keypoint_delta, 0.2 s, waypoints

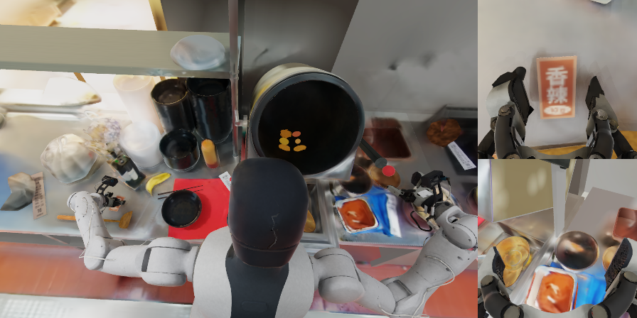R 617 804 432, -40 25 88, 91 1 41, 121. L -632 1183 506, 8 90 44, 96 4 -26, 65. Camera 1331, 1 84 54, 100 -1 0

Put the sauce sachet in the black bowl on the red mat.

L499507499493500502506500498
